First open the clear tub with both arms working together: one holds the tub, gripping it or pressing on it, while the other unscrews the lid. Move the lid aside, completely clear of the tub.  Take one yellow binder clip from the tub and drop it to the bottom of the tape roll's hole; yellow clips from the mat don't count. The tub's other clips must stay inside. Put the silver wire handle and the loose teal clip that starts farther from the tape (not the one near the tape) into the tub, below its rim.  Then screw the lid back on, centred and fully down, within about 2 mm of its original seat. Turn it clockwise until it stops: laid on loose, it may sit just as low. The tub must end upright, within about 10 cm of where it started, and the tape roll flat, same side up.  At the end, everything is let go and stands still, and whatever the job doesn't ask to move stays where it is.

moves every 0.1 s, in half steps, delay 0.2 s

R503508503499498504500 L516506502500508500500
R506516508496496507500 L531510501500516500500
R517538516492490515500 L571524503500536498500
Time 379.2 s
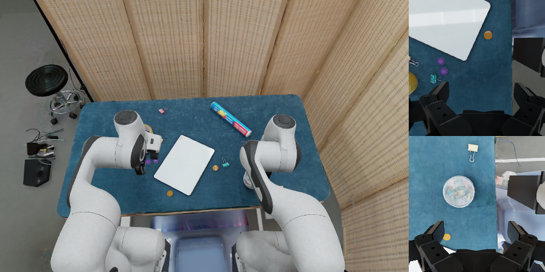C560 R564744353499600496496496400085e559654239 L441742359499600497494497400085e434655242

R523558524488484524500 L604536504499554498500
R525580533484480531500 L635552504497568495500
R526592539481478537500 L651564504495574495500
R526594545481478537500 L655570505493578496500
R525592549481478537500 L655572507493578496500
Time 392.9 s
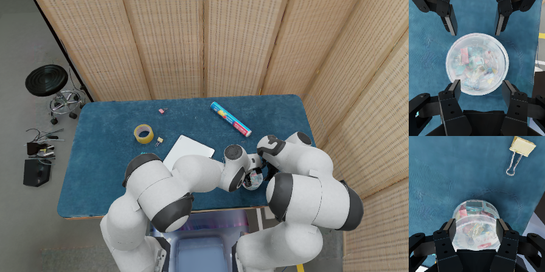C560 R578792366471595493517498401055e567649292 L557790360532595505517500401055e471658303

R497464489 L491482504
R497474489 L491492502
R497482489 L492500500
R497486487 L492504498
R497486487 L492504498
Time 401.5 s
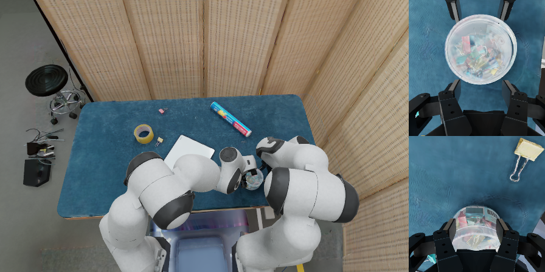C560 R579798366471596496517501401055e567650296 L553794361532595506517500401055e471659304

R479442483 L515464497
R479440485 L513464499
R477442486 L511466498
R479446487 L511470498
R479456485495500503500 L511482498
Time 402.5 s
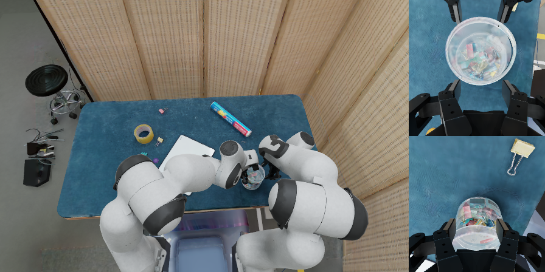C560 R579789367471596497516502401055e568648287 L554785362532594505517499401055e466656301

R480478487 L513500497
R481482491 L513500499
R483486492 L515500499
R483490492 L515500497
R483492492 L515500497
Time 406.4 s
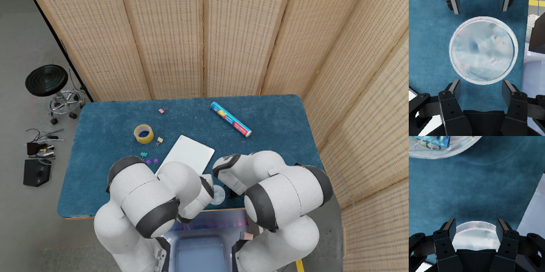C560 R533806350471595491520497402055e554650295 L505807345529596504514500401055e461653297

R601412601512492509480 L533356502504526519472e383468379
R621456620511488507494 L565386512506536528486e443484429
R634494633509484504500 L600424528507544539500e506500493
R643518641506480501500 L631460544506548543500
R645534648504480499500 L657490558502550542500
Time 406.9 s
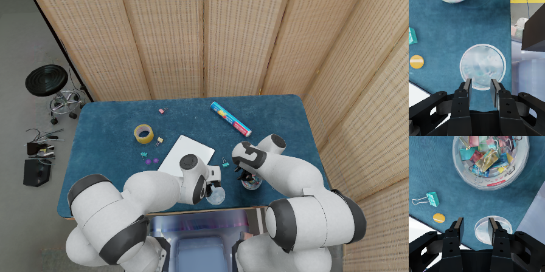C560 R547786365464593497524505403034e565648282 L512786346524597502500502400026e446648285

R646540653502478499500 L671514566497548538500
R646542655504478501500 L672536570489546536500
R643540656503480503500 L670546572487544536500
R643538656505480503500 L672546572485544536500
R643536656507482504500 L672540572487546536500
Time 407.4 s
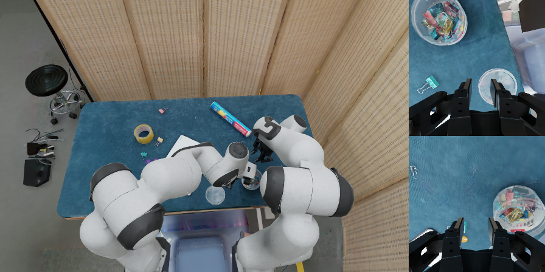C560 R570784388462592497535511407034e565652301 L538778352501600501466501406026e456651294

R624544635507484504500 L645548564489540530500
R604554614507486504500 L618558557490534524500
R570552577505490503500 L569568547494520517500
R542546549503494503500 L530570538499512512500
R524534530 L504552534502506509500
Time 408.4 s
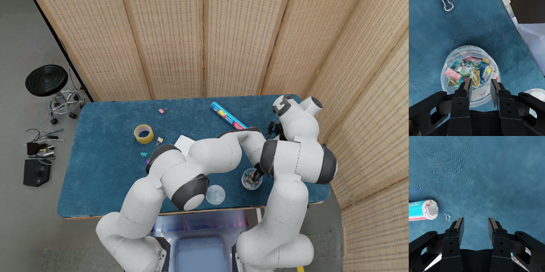C560 R592790413459591496546516413034e571668327 L566790361481598493443483420026e482674319

R509514506 L496508517503502505500
R501508504 L499508512
R497500503 L502508507
R496496501 L503508503
R498494500 L504504501
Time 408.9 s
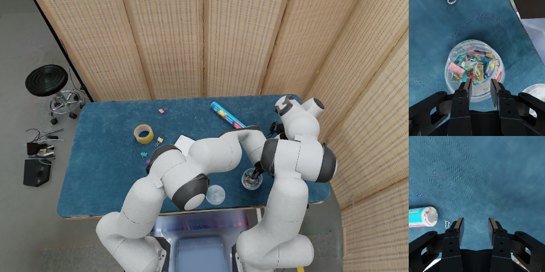C560 R595793415459591496546517413034e572670329 L566790363479598495442484420026e482674319

R499494498 L502502499
R499496496
R499496496 L498496500
R499496496 L498496500
R499496496 L498496500
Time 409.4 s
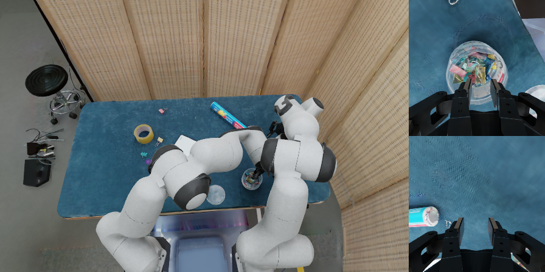C560 R595792415459591496546517413034e572670329 L566791364479598495442483420026e483676320

R499496496 L496498499
R499496496 L496498499
R499496496 L496498499
R499496496 L496498499
R499496496 L496498499
R499498494 L499498498
R499500494 L499498498
R499502496 L499498498
L499498498
L499498498
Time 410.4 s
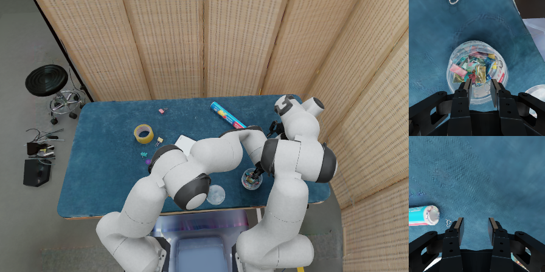C560 R594792415459591497546518413034e572669329 L566791364479598495442483420026e483675320

L499498498
L499498498
L499498498
hold
hold
L497500497
L497500497
L497500497
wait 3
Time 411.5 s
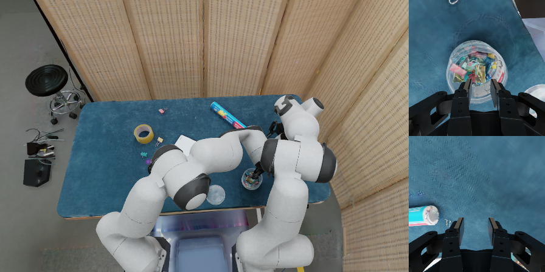C560 R594792415459591497545517413034e571669329 L566791364479598495442483420026e483675320

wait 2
L498512500500502498500
L494522499
L492538498500504498500
L489550502
L491554504
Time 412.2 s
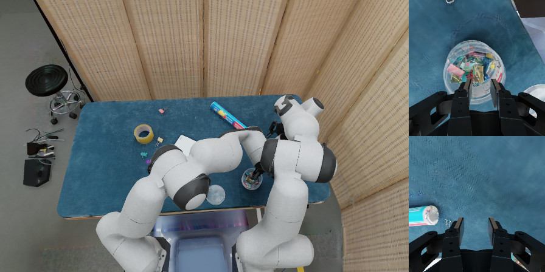C560 R594792415459591497545517413034e571669329 L565792363478597495442483420026e483675319

L494556509502504499500
L498556510
L502556511
L504552509
L506548510
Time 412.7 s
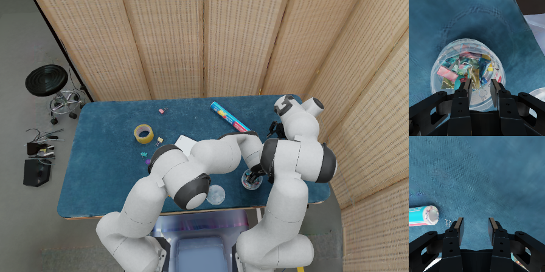C560 R594792415459591497545517413034e571669329 L562799362478597495441483421026e483676320

L506542510502502499494
L506538510502502499494
L504536507502502499495
L506536508
L506534508
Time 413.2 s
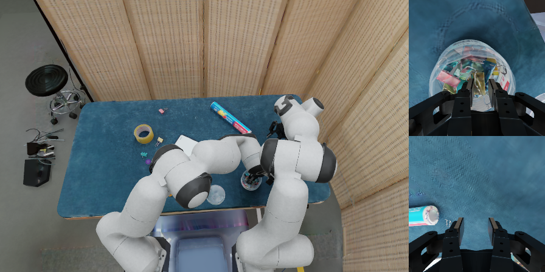C560 R594792415459591497545517413034e571669329 L562803362478598496441483421020e484677321

L506532510
L504532507
L504532507
L504532507
L504532507
L504530507
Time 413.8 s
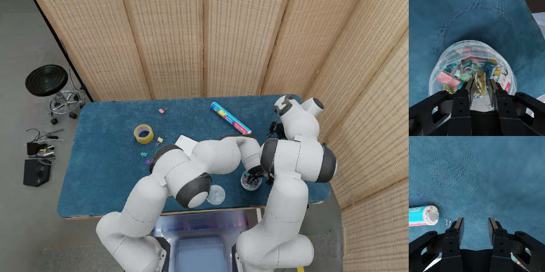C560 R594792415459591497545517413034e571669329 L562804362479598496440484422020e484677321

L503526505
L503526505500498500479
L503526505500498500479
L503526505500498500480
L503526505500498502482
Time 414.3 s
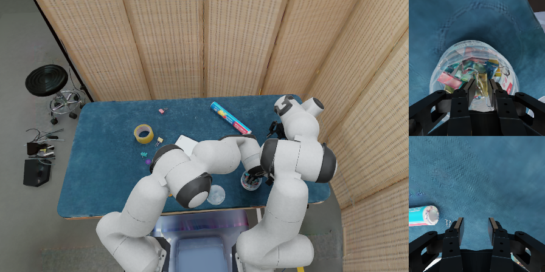C560 R594792415459591497545517413034e571669329 L562804362479598497440485422019e484678321

L503526505500498502482
L503526505500498502482
L503526505
L503526505
L503526505
L503526505
L503526505
L503526505
L503524505
L503524505
L505514505
L507504506
L511486507
L515468508
L523436508
L527404509500498500484
L528396505498498500490
L525394500
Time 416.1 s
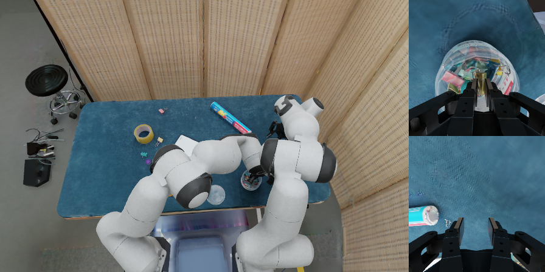C560 R594792415459591497545517413034e571669329 L563802363479598497440485422006e484677321

L518414494
L513438489
L510458486494500499500
L508468483492500500499
L508470483492500500499
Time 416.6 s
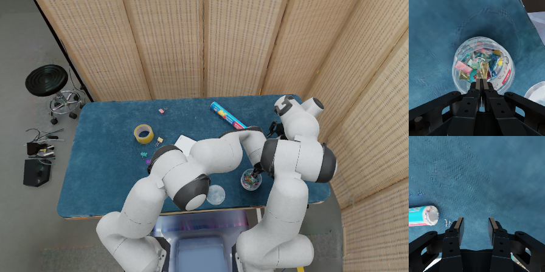C560 R594792415459591497545517413034e571669329 L566791366478598500440487421001e483675319

L510472486492500498499
L508476492
L503484497
L498494500
hold
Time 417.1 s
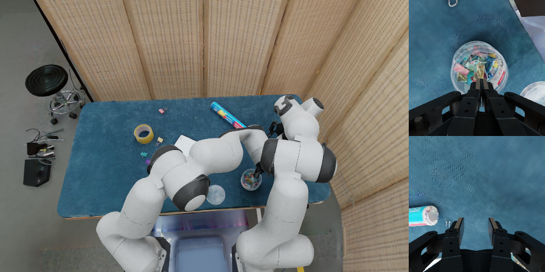C560 R594792415459591497545517413034e571669329 L567788364479598497440484421001e483674319

L498506501
L498506501
L498506501
L498506501
L498506501
L498506501
L498506500
L500506500
L500504500
hold
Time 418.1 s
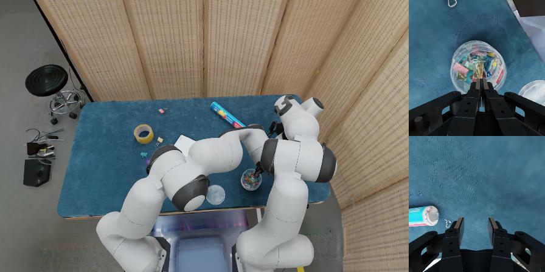C560 R594792415459591497545517413034e571669329 L566787364479598496440484422001e482674318

hold
hold
hold
L501496502500500500525
L499492504500500500525
L494486507500500500525
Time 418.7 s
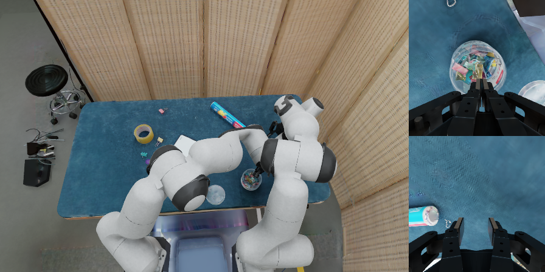C560 R594792415459591497545517413034e571669329 L566787363478598496440484422001e482674318

L492482508500500500513
L492488508
L495494505
L495500503
L498504500
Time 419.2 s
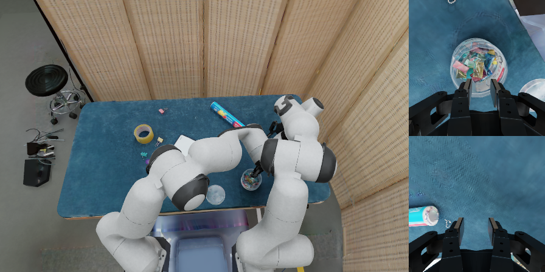C560 R594792415459591497545517413034e571669329 L565787365479598496440483422026e482674319

L498510500
L498510500
L500508500
L500506500
hold
hold
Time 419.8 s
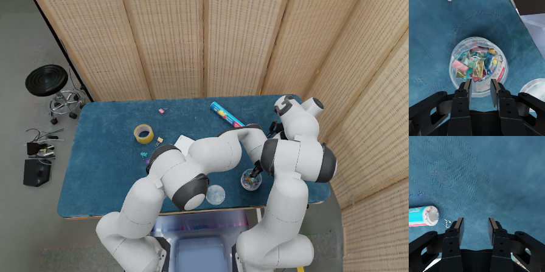C560 R594792415459591497545517413034e571669329 L565788365478598495440483422026e482674319

hold
L499510498505502497500
L495520495507506498500
L492536492511510497500
L485546492513512499500
L484548496515512499500
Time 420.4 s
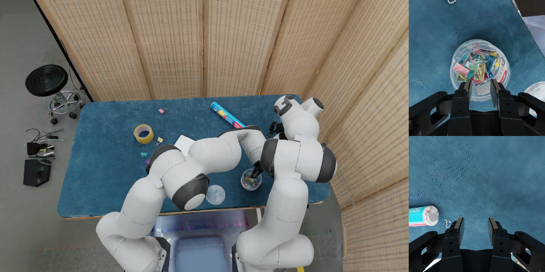C560 R594792415459591497545517413034e571669329 L566791364481598496439485422026e482674319

L484546500514510501500
L487540503512508503500
L490536508509504504500
L496524509509504504500
L497524512510502502500
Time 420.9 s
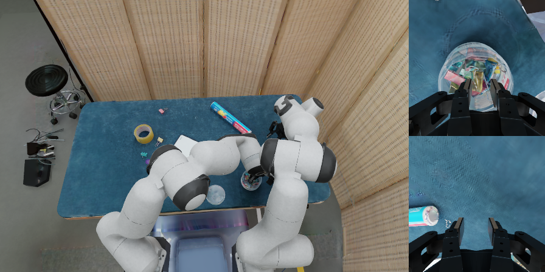C560 R594792415459591497546517413034e571669329 L563800362483598499436488424026e483674319

L498522510510502502500
L498520510510502502500
L498518510509502504495
L498518508509502504495
L496520507509502504495
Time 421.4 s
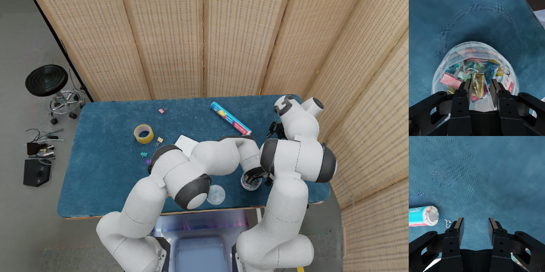C560 R594792415459591497546517413034e571669329 L562804362483599500435488425026e483676320

L496524507507502504500
L496524507507500504500
L494526507507500504500
L495524505507500504500
L493524504507500504500
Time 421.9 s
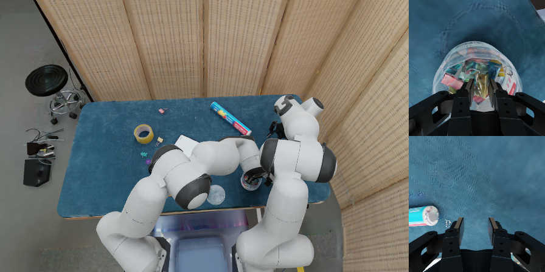C560 R594792415459591497545517413034e571669329 L563805363483599500435489425021e484676320

L493524504507500506500
L493522504507500506500
L493522504507500506500
L493522504507500506500
L493522502507500506500
L493522502505500503500
L493522502505500503500
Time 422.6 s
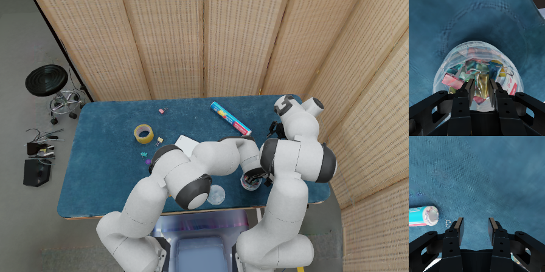C560 R594792415459591497545517413034e571669329 L563805363483599501435490425021e484676320

L493522502
L493522502
L493522502
L493522502
L493522502503500503479
L493522502503500503479
L493522502503500503479
L491524502503500505484
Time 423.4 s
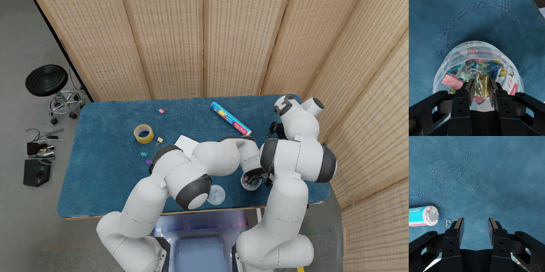C560 R594792415459591497545517413034e571669329 L563805363483599502435490425018e484676320

L491524502503500505484
L491524502503500505484
L491524502
L491524502
L491524502
L491524502
L491524502
L491524502
L491524502
L491524502
L493518502
L493512502
L498496501
L500482502
L504456501
L510428500
L513414499
L515408497503500503493
L512426495
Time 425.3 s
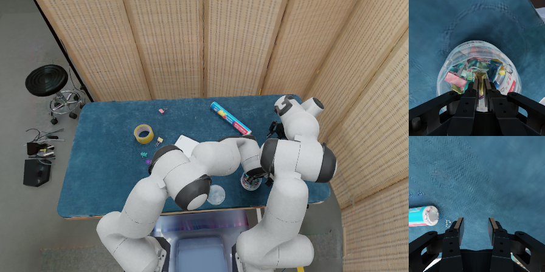C560 R594792415459591497545517413034e571669329 L563802363482598502434490425004e483675319

L508448494
L504466493
L502478492
L502480492
L502480492
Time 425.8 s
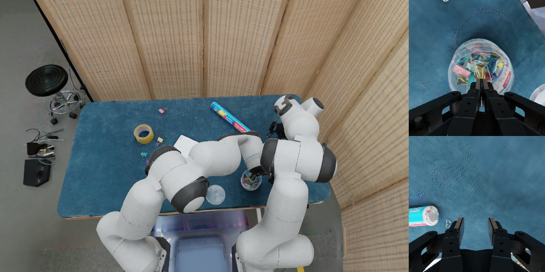C560 R594792415459591497545517413034e571669329 L565794364482598505434492425001e482672317

L504480493
L503482495
L503486497
L500494498
hold
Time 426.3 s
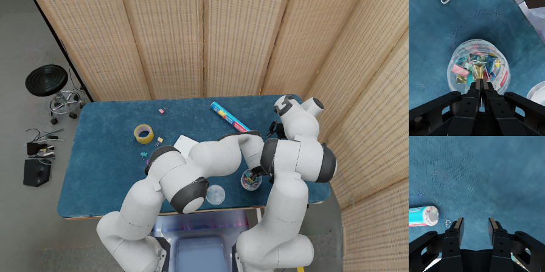C560 R594792415459591497545517413034e571669329 L565792363481598504434490425001e482672317

L500504500
L500506500
L500504500
L500504500
L500504500
L500504500
L500504500
L500504500
L500504502502486499539
L500506502505472497539
L498506501511440497539
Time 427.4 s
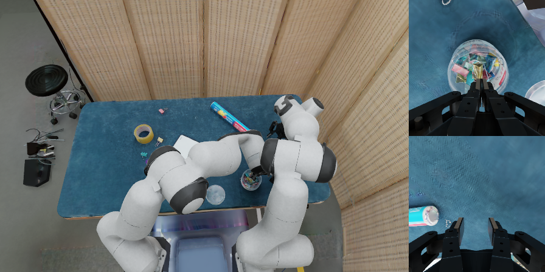C560 R594792415459591497545517413034e571669329 L565791363481598504435490425001e481671316

L498506501516412494527
L500504502521392491515
L500502502523380489500
L498500501525376490500
L494496501525372490500
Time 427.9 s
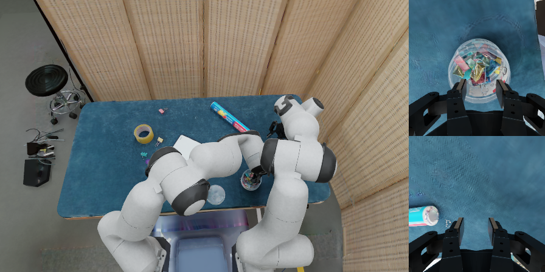C560 R594792415459591497545517413034e571669329 L565792363482598502476497403040e483671315

L492494500523376489500
L490490500521378489500
L488490499517402490500
L488488499514424491500
L488490499510456494500
